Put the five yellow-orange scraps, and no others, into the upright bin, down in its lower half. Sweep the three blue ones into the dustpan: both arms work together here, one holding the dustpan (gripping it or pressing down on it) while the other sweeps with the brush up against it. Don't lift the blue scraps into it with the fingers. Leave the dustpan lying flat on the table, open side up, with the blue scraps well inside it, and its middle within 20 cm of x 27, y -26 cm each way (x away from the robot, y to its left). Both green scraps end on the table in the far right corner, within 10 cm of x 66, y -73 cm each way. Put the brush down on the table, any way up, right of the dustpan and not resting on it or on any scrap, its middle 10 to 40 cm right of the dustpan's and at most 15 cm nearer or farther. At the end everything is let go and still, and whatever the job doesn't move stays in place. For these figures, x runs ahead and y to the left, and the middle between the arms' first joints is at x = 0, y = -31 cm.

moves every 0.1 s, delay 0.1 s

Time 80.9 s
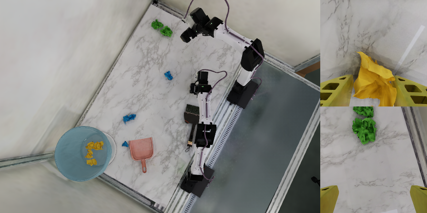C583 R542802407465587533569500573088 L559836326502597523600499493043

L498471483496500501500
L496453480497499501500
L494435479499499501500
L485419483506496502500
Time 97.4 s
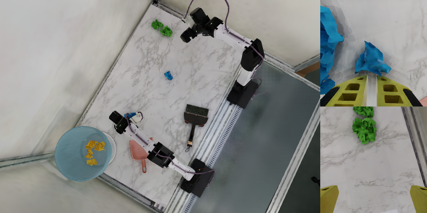C583 R542802407465587533569500573088 L457836266503600502567500426007

L503496498
L501496498
L500497499
L499497499
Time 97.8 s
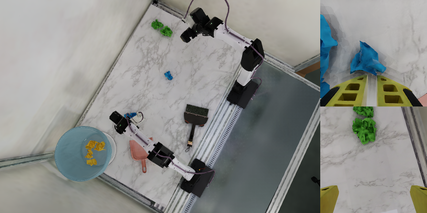C583 R542802407465587533569500573088 L459836266506600502568498427007

L499497499
L498496500
L497495501
L497495501
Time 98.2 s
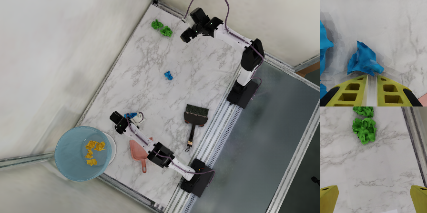C583 R542802407465587533569500573088 L459837265506600502568497427007

L497496501
L497496501
L498498500
L498500500
L498500500
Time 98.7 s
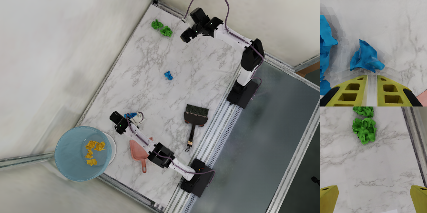C583 R542802407465587533569500573088 L459835265505600503568498427007

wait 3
L507500510503499498500
L517500519505498495500
L524500526506497494500
L528500530507496494500
L531500534506494495500
L530499537506492496500
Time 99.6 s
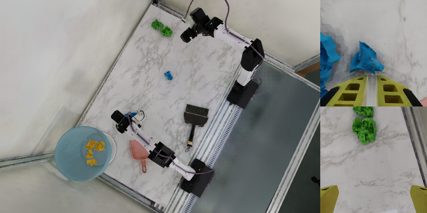C583 R542802407465587533569500573088 L465836270511599506571497430007

L527498537505490498500
L526499535505489498500
L526499535504488499500
L525499535503488499500
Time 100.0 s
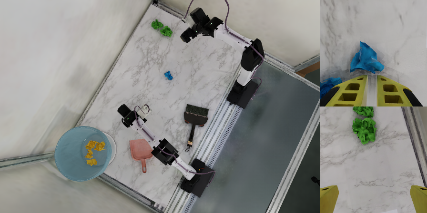C583 R542802407465587533569500573088 L472835278512599509576497435007

L524499536503488500500
L524499536503488500500
L522499537503488500500
L520499537502489500500
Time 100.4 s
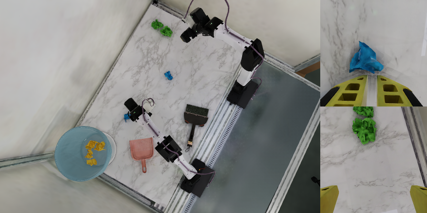C583 R542802407465587533569500573088 L479835286511599510583496444007

L518499538503491501500
L516501539503493501500
L513509526501496500500
L508514517500497499500
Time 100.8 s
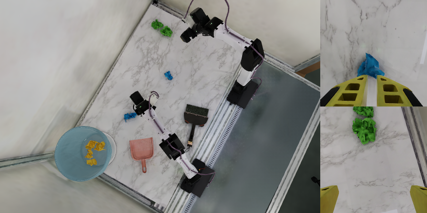C583 R542802407465587533569500573088 L484831295508599515587500450007

L507510503496498497500
L506500495495499496500
L505488493495500496500
L504479491495500496500
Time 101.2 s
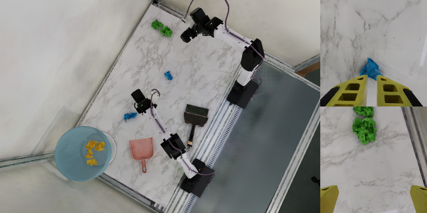C583 R542802407465587533569500573088 L485828297508599515588500452007

L501476495497501498500
L497476498499500499500
L498489497
L500499497498500498500
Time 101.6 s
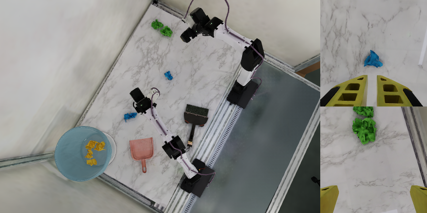C583 R542802407465587533569500573088 L484818297507598516588502452007

L503508497497501497500
L503509499497501498500
L502509500498501498500
L502509500
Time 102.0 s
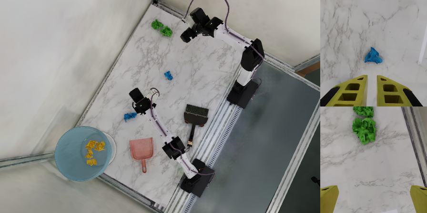C583 R542802407465587533569500573088 L484817296508599515588501453007

L501508501
L501508501
L501508501
L502509501
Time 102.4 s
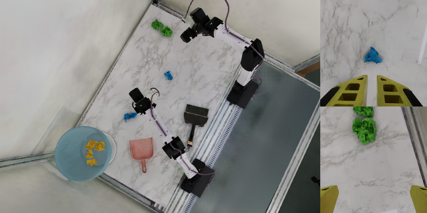C583 R542802407465587533569500573088 L484817296508599515588500452007

L502507500
L501504501
hold
hold
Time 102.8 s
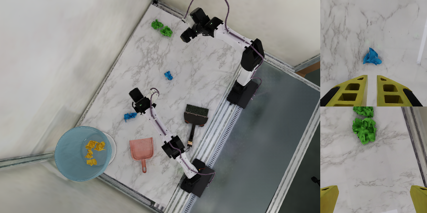C583 R542802407465587533569500573088 L485819296509599514588499452007

hold
hold
hold
R501502484501492497479 L495497494506498501540
R501503468502485495479 L491495488512495502540
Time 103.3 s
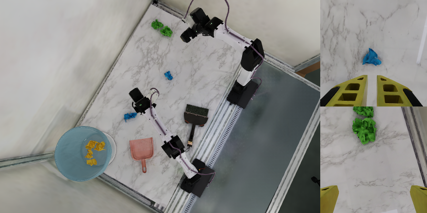C583 R542802406465587533569500573084 L485819296510599514588498452017

R504506445503477492489 L488491464516491502540
R503506429504470491500 L481473451522487505522
R505507422504468490500 L479462443525485507511
R507509423504468489500 L479463441526485508500
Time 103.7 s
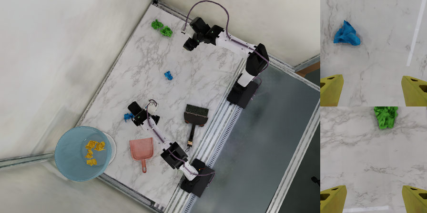C583 R542804390464589527551494586068 L486824278516597518592492462067

R509512423503469488500 L485473439523487506500
R512514423502469487500 L489481437521488504500
R514515424503470486500 L491483436521488504500
R515515425503470486500 L493483435520489504500
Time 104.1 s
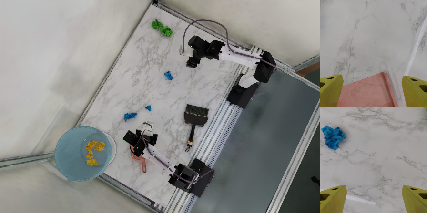C583 R542805364463591517519489598068 L483819252512592537598496480068

R516515426504470486500 L493481434520489505500
R517516427504471486500 L495482434519489505500
R518516428505471486500 L498485435518489504500
R518515429505471486500 L502486437516489503500
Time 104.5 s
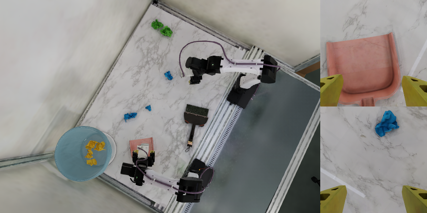C583 R543808338467594508484486598068 L479817227502585553600498500068

R518515431505471486500 L504489447513490502500
R517516432506471485500 L504492456510491501500
R515517432506471484500 L506494478507496499500
R511515432507470485500 L507496495505499499500
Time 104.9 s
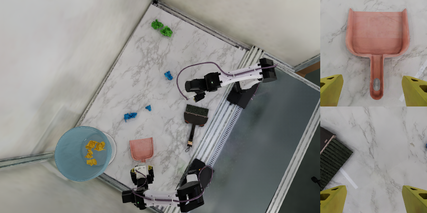C583 R546811312475597500451487586068 L476815207490579561599500515068

R511513433507470486500 L506495504503501499500
R513513434507469486500 L504494505503501500500
R515514435508469485500 L504494504
R516514435508468485500 L504494504
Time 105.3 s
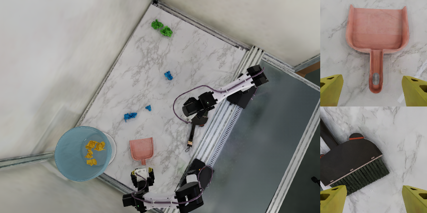C583 R547814286484599497424490564068 L477815205491578562599499516068

R516515436508469485500 L503495503
R517515439508469484500 L502496502
R514514447507475487500 L501496501
R512514454505479489500 L500497501
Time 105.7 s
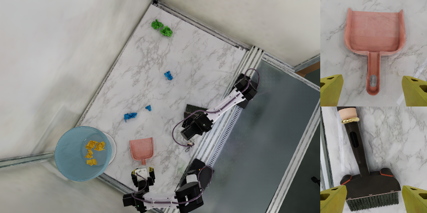C583 R547817262491600497407493537068 L478815206492576564599498516068

R513512477505487490500 L500497500
R513510494505492491500 L500498500
R514510506506496491500 L500498500
R513510507505497492500 L500498500
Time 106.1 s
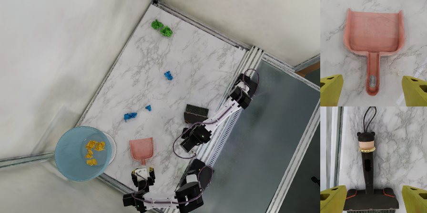C583 R547817252494600497403495525068 L478815206492576564599497516068

R512510506505498492500
R511510505504498493500
R510509504504498494500
R507506503503499496500
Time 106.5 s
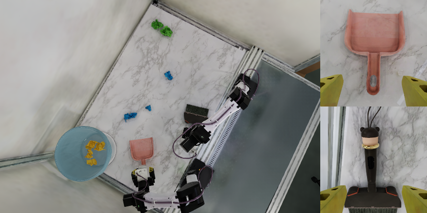C583 R549819253498600500403498523068 L478814206491576564599499516068

R504502502501499497500
R502500500
hold
hold
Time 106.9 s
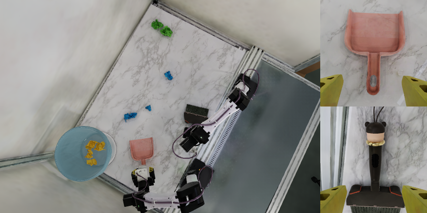C583 R550820253501600501403501522068 L478814206491576564599499516068

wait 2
R496511492499498502495 L496514500495500501495
R493522484498495503495 L491528501490500502495
R493532483498494503494 L492536502490501502494
R493537483498495503494 L493540501490500501494
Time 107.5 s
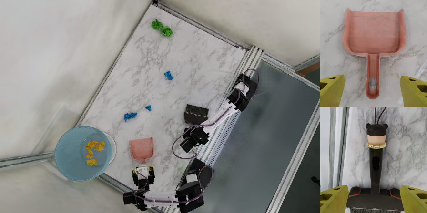C583 R550823252502600502402501520063 L478817208492578562599499514063

R495534490498497503494 L493537497493499500494
R497531495499498502494 L495536496495499499494
R499525498499499502494 L497532495496499498494
R499521499500500501494 L500528496496499497494
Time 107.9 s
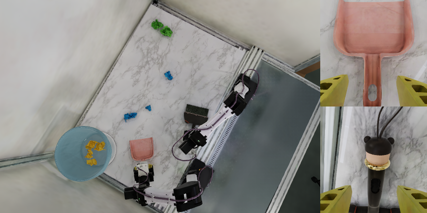C583 R549831250502600502401501517054 L478824209492580560599501513054

R499515499499500501494 L500522496496499497494
R499511498499500501494 L499518496496499497494
R500509499499500501494 L499516496497499497494
R500509499500500501494 L500516496497499497494
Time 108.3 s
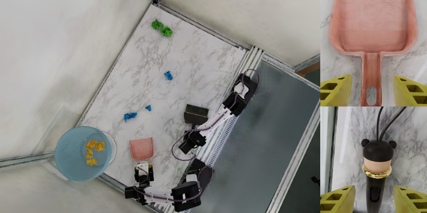C583 R549834250501600502401501517045 L478826209492580559599501513045

R500509499500500501494 L500516496497499497494
R500508499500500501494 L500516496497499497494
R500507500500500501494 L500513497497500497494
R500505500500500501494 L500508498498500499494
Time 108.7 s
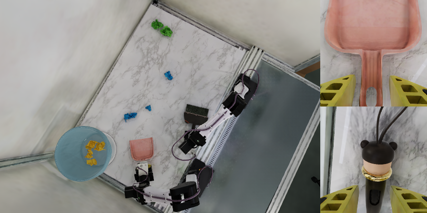C583 R549835250501600501401501517037 L478829209493581558599499514036

R500503499500500501494 L499503499499500500494
R499501499500500501494 L499500499500500500494
R499500500500500500494 L500500500500500500494
R500500501500500500494 L500499500500500500494
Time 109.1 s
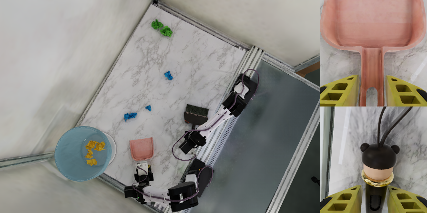C583 R549836250501600501401500516028 L478831208493582557599499514027

R500500501501500500494 L500499500500500500494
R500500502501500500494 L500500500500500500495
R500500502501500500495 L500500500500500500495
R500500502501500500494 L500499500500500500507
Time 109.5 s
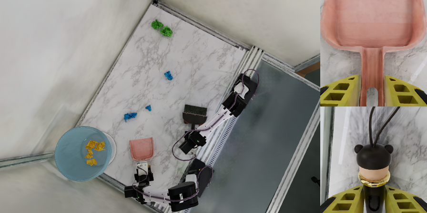C583 R549836249500600501401500516023 L478831208493582557599499514025

R500500501501500500495
R500500501500500500495
R505484504503500497478 L505492499502494500490
R510468506505501495490 L509485499504488500490
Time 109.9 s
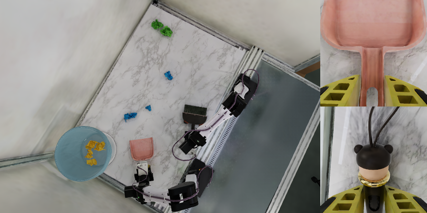C583 R549836249501600501401500516023 L478831208493582557599499514025

R506450501504501497490 L519485507504480500490
R502438495501501499490 L525486517503475501490
R493433493495503505490 L526487523502474502490
R487433495490506510490 L522489525501475503490
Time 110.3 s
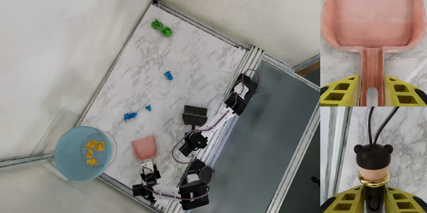C583 R548823246500600500401500516022 L488829212487582556595495530025

R480434503484510515490 L519491522500475502490
R471422507477513522490 L517493519499475502490
R466413510472514527490 L515493517499475503490
R460412511470516529490 L513493515499475503490
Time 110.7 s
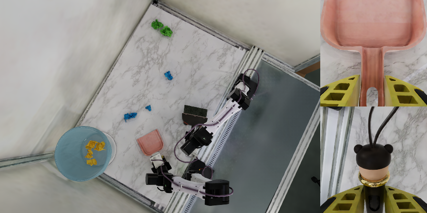C583 R545810247489599490403492521022 L500829220479583551588494547025

R459417509470515529490 L511494512499474504490
R459422507470515529490 L509494511500474504490
R460421507470514529490 L507494510500474505490
R460416507468514530490 L505493510501474505490
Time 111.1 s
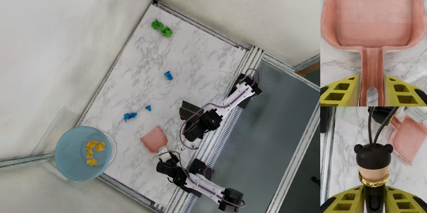C583 R536793253465590473410477538022 L509828227470585544580497560025

R459409508467514532490 L504492510502475505490
R460405508466514533490 L504491510503474506490
R460403509465514534490 L505491510503475506490
R461401510465514535490 L506490511504475506490
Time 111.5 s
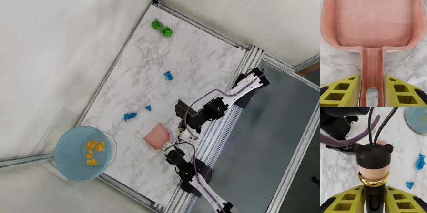C583 R527779258443573462423469555022 L516828233464585539572498569025

R461400511465514535490 L505490511505475506490
R460397513464514536490 L505488513505475506490
R459396515464515538490 L506487516505475505490
R459396519464515538490 L508485518506475505490
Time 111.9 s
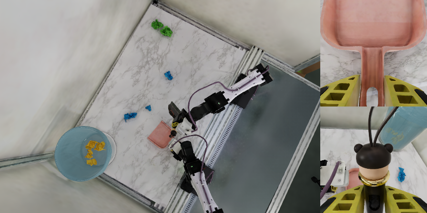C583 R515767261424549457438469572022 L523829238459585534563500578025

R455401520464516538490 L510485518506475505490
R450408521465518537490 L513486518506476504490
R439439516468519532490 L517488520504477503490
R431465512471518526490 L520488522502479503490
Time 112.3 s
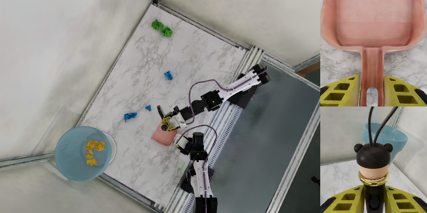C583 R501754264410519460456476587022 L531829245453585525550501587025

R427478510475517521490 L515488521500485501490
R426475510476515521490 L508489518499490498490
R431463513478513522490 L497488511498494497490
R436457516480511523490 L492489508497498495490
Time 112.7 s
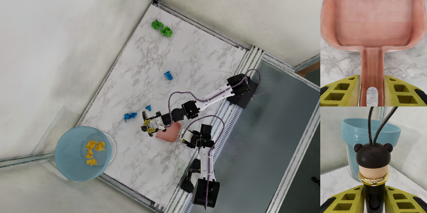C583 R477771262405514472470485594022 L538828252453586518539502592025

R439456521483509522490 L487489506498498495490
R440458524484507521490 L485490505498499496490
R447460524486506519490 L489493504
R455461523488505518490 L493495503499500500490
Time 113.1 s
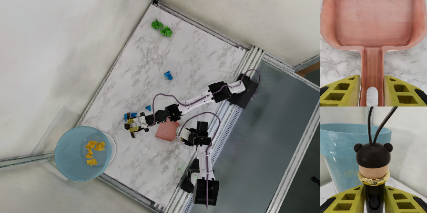C583 R455775265402504479479492597022 L535826254457589516535500594025

R470472515490503513490 L496498502
R480484508493502509490 L496499502
R486494505494501506490 L496501502
R487499504495501505490 L496502502
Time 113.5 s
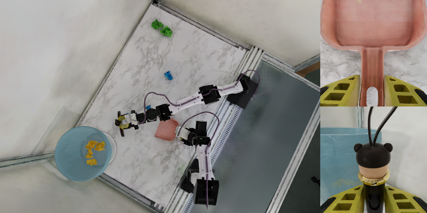C583 R444779268402499483483495598022 L535826254457589516535500594025

R491490505494501507490 L496503502
R496479507494501509490 L496504501
R498476508494501509490 L496505500
R499480507494501509490 L496506498499501500490
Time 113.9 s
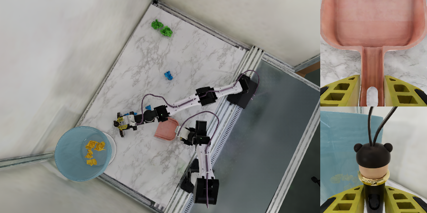C583 R442786267402501483483496598022 L534827255457589516535500594025

R499484507495500509490 L496506498
R498488507495501508490 L496505497
R499488507495501508490 L496504497
R499488508496501507490 L497504497
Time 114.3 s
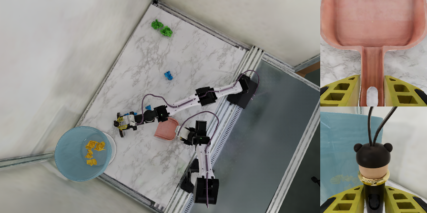C583 R442786267402499483483496598022 L534827255457589517535500594025

R499488508496501507490 L497504497
R499488507496501506490 L497504497
R499488507496500506490 L497504497
R498488508496500506490 L498503497
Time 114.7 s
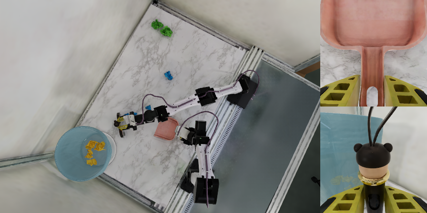C583 R442786267402498483483497598022 L534828255457589517536500593025

R498488507496501506490 L499502497
R499488506497501505490 L500501497
R500487503498500504490 L500501497
R501486500499500504490 L500501497
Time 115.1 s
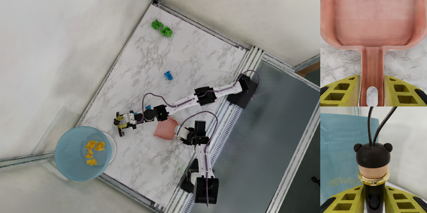C583 R441786269401496484484498599022 L534828255457589517536500593025

R501487500499500503490 L500501497
R501489501499500503490 L500501497
R501490500 L500501497
R501491500 L500501498
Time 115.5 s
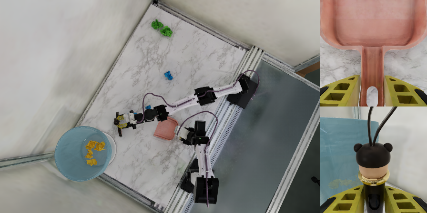C583 R441785269401495484484499599022 L534828255457589516536500593025

R500493500 L500500498
R500494500 L500500498
R500494500
R500494500 L500500498
R500494500
R500494500
R500494500
R500495500
R500495500
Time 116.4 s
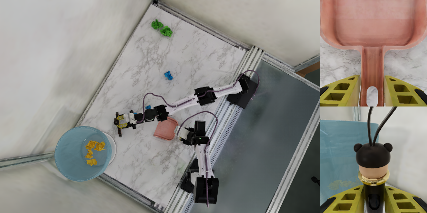C583 R441785269402494484484499599022 L534828255457589516536501593025

R500496500
R500497500
hold
hold
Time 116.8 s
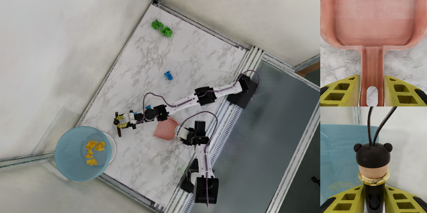C583 R441783269402493484484499599022 L534828255457589516537501593025

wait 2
R505505506501505493490
R510509512501509487490
R517510519501518484490
R523503523501525484490
R528503523501529484490
